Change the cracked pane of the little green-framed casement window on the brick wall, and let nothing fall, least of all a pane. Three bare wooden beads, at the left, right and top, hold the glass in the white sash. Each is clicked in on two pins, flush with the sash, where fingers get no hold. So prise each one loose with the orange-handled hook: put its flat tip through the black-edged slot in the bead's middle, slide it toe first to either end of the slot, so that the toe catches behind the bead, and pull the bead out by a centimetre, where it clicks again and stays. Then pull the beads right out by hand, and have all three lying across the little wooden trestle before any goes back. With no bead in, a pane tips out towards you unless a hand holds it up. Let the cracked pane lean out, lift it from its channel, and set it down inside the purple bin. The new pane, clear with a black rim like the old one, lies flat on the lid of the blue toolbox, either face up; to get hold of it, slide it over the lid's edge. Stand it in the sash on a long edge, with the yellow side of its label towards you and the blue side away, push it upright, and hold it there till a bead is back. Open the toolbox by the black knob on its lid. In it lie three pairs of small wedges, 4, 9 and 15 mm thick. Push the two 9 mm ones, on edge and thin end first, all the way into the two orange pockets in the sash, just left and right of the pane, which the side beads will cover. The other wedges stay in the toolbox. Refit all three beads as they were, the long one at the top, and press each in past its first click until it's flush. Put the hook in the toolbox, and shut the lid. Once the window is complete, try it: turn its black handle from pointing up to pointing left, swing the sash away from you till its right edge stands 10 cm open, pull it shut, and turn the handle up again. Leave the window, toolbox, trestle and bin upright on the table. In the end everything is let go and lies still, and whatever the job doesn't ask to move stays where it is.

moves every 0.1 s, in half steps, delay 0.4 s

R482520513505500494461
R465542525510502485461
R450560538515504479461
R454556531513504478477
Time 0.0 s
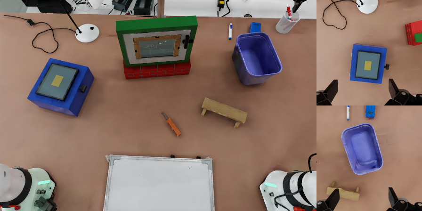C568 R623626383503600499599497488089e629563265 L383616384500600499599500487089e367562268

R449558531515502479492
R453554532517502479500
R449556535520502478500
R460546527516502481500
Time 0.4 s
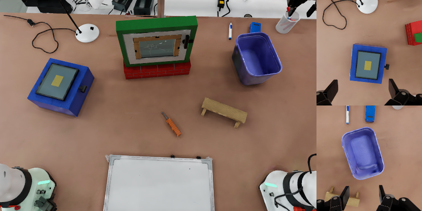C568 R618632387510599504599490487049e628563266 L383616384500600499599500487089e367562268

R451546522517500484500
R445546524519498485500
R438550525521496484500
R448542519518496487500
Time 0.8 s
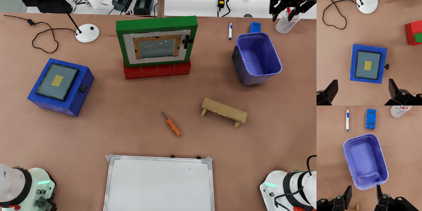C568 R610641391519597511597482486049e626564268 L383616384500600499599500487089e367562268

R442542514519494489500
R437542514521494490500
R430544514523492489500
R442536509518494491500
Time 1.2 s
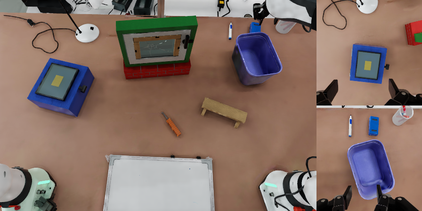C568 R601648394526595519596477486049e624564270 L383616384500600499599500487089e367562268

R436538502516492495500
R435538501518490495500
R427542499520488496500
R439536497515490496500
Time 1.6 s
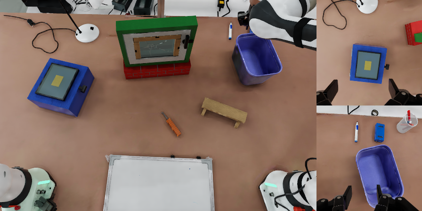C568 R592655396529591529596473488049e621565271 L383616384500600499599500487089e367562268

R436538490514490498500
R433536487513488500500
R425538485515486501500
R438532485513488502500
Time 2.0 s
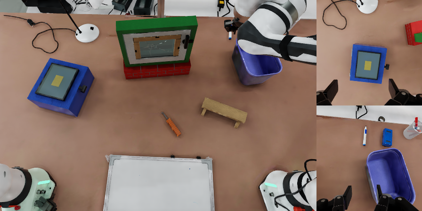C568 R581661395529588537596472492049e619566272 L383616384500600499599500487089e367562268

R436534480513488502500
R434534476512488504500
R427538472513486504500
R438532476510488503500
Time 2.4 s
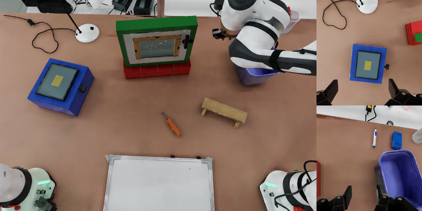C568 R571667393526586543596473497049e617566273 L383616384500600499599500487089e367562268

R439534470509488504500
R438536467509486504500
R432540462508484506500
R444532465506488505500
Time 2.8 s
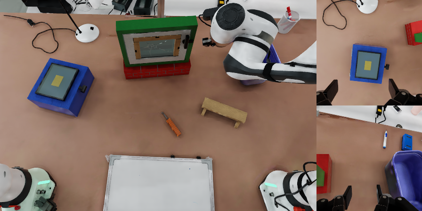C568 R561673389522585549597474502049e616567274 L383616384500600499599500487089e367562268

R444534461506488505500
R444534456505486507500
R436538448505484507500
R449532454504488506500
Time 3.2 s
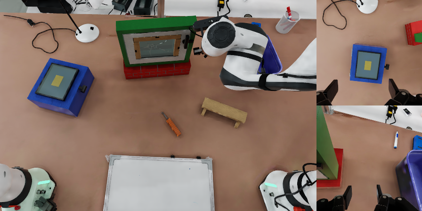C568 R552679384516584552597476509049e614568275 L383616384500600499599500487089e367562268

R450532453502488505500
R447534449501486507500
R442538442503484508500
R453532450503488508500
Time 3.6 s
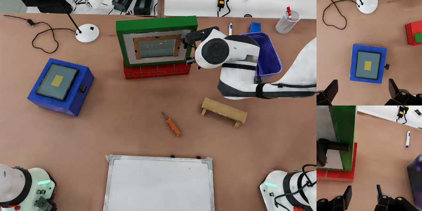C568 R544684377510583554596478515049e612568275 L383616384500600499599500487089e367562268

R456534445501488507500
R456534440498486508500
R452538431498484508500
R461530443499488506500
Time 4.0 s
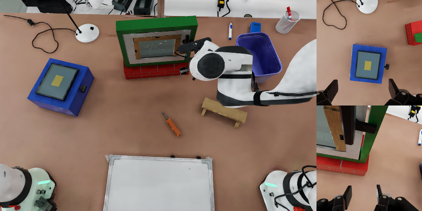C568 R536690369504583555596481522049e610569275 L383616384500600499599500487089e367562268

R464532437497488505500
R464532433496488507500
R461536425496486509500
R469530437496488507500
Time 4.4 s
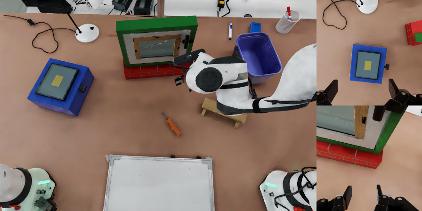C568 R530695361497584554594484530049e608569276 L383616384500600499599500487089e367562268

R473532433495488506500
R473532429495488506500
R471536419492486507500
R477530430493488505500
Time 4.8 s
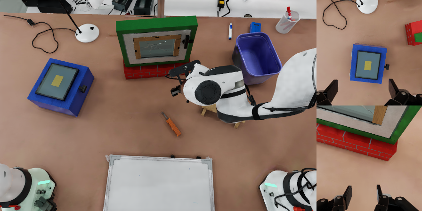C568 R525700351492586551592487536049e607570276 L383616384500600499599500487089e367562268

R477530428493488505500
R477532426493488505500
R476534419492488507500
R480530428493490505500
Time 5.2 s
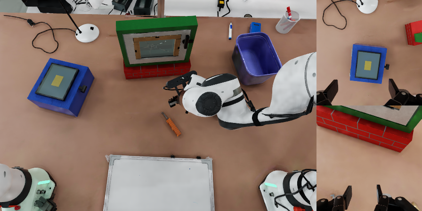C568 R521706341487587547590491543049e605571276 L383616384500600499599500487089e367562268

R483526436493490505500
R485522445495492506500
R486518451495492506500
R488516456496494504500
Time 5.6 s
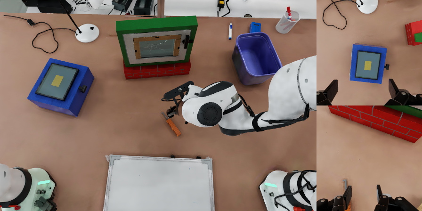C568 R518710330482589543587494549049e604571276 L383616384500600499599500487089e367562268

R490514462496494503500
R489510468496496503500
R490508471
R493508474498496504500
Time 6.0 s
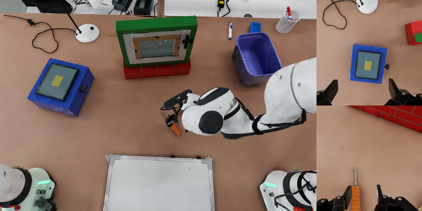C568 R517714323479590539585497552049e602572277 L383616384500600499599500487089e367562268

R493508474
R493508474498496504500
R495506479
R495502484
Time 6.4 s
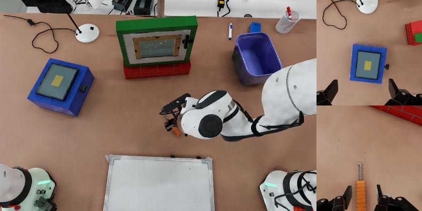C568 R515715320478590538584498554049e601573277 L383616384500600499599500487089e367562268

R496500489
R496498491
R497498492
R497498492
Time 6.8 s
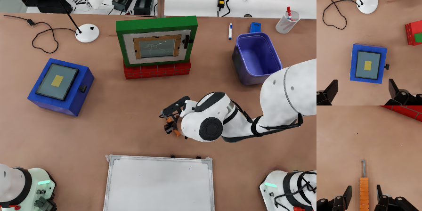C568 R515716317477590537583499556049e600573277 L383616384500600499599500487089e367562268

R497498492
R498498495
hold
hold
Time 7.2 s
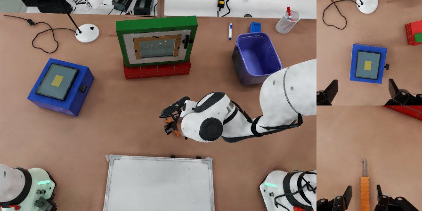C568 R515716317476590537583499556049e600573277 L383616384500600499599500487089e367562268

hold
hold
R501520507500500500490
R500536513500500500490
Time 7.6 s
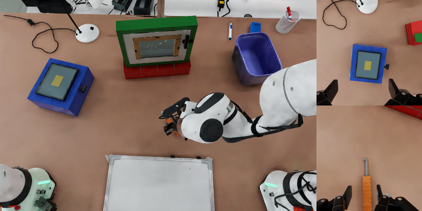C568 R514716316476590536583500556049e600573277 L383616384500600499599500487089e367562268

R499542515500500500490
R495548515
R490548515
R487544513
R487538513
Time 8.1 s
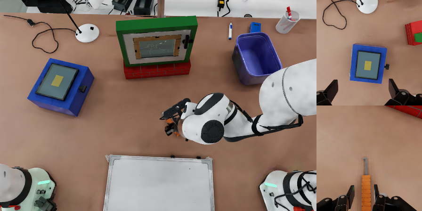C568 R515719316475590537583500556039e599574279 L383616384500600499599500487089e367562268

R488530514
R490524515
R490522515
R492524516
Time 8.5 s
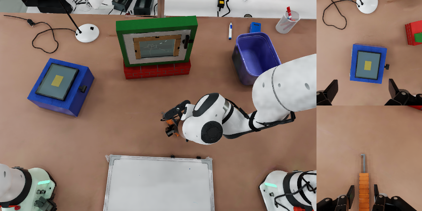C568 R515725316475590535583501556039e597577282 L383616384500600499599500487089e367562268

R492524516
R492520516
R492514516
R492510516
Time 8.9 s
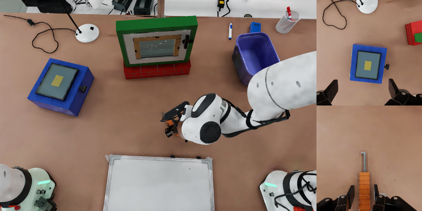C568 R515727316475590535583501556039e596579284 L383616384500600499599500487089e367562268

R492506516
R492506516
R493506514
R494506513
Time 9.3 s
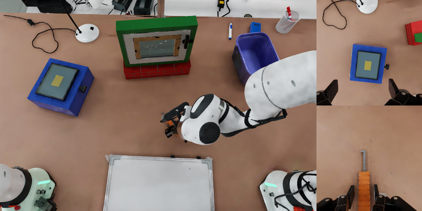C568 R515729316475590535583501556039e595580285 L383616384500600499599500487089e367562268

R496506507
R498504504
hold
hold
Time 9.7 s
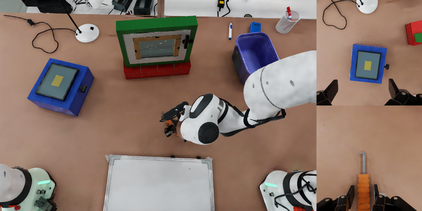C568 R514729318475590536583500556039e594581286 L383616384500600499599500487089e367562268

hold
hold
hold
hold
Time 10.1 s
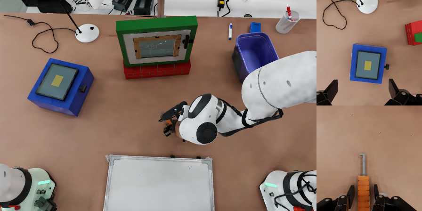C568 R514730318476590536583500556039e593581286 L383616384500600499599500487089e367562268

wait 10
R502498501500500500460
R502498501500500500460
R502498501500500500461
R502498501500500500477
R503498499500500500479
R503498499500500500479
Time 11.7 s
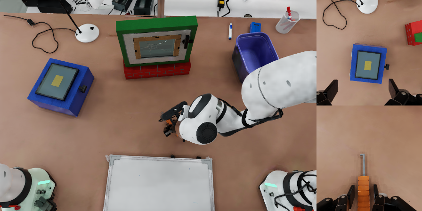C568 R514730318476590536583500556023e593581286 L383616384500600499599500487089e367562268

R503498499500500500479
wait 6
R500464500
R500428500
R491394509497502501490
R484372514500504500490
R464376536500514500490
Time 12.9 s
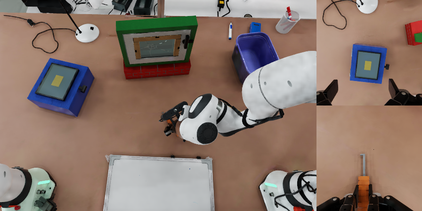C568 R514729318476590537583500556021e595580284 L383616384500600499599500487089e367562268

R446390551500522500490
R439418559499524497490
R432442560498524499490
R428458560496522498490
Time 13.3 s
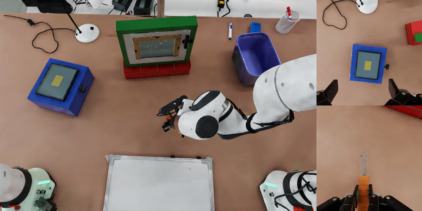C568 R511714321476590537585501553021e599574279 L383616384500600499599500487089e367562268

R425466561494522499490
R418472562494520499490
R414478560492520498490
R411480558491520500490
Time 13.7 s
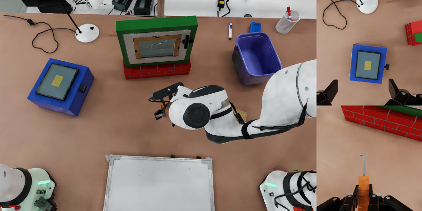C568 R504700329482589543591500540021e602571274 L383616384500600499599500487089e367562268

R409482557489522499490
R408482555489520499490
R406482554490520497490
R406482554490520497490
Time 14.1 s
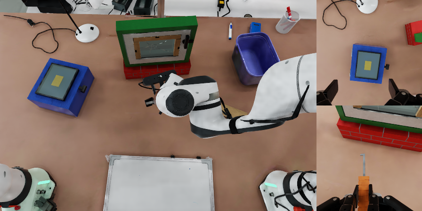C568 R496691339487588545596500529021e599573276 L383616384500600499599500487089e367562268

R409484553489520499490
R420496558489516499490
R432508560489510499490
R446518558489506499490
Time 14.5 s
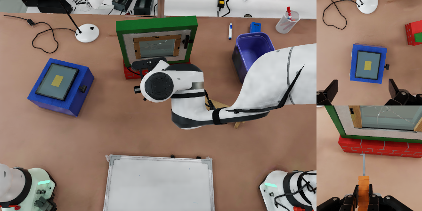C568 R487684348492588547599500517021e595577280 L383616384500600499599500487089e367562268

R457526546490504497490
R464530536490502497490
R469530527490500497490
R471530522490498497490
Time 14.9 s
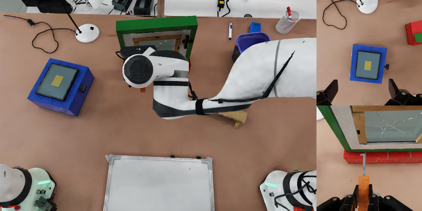C568 R480679356495588547600501509021e590583284 L383616384500600499599500487089e367562268

R475528519490496497490
R478528518490496497490
R479528516490496497490
R479530516490498497490
